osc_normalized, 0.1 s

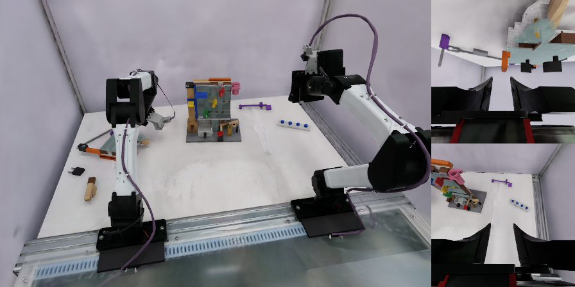R 288 -293 272, 90 4 -44, 4 -100 0, 54. L 504 341 107, 23 44 -87, -92 38 -5, 42. Camera -472 137 727, 76 -14 -63, -17 -98 0

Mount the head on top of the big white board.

[0.000, 0.000, 0.000, 0.000, 0.000, 0.000, -0.20, 0.000, 0.000, 0.000, 0.000, 0.000, 0.000, 0.06]
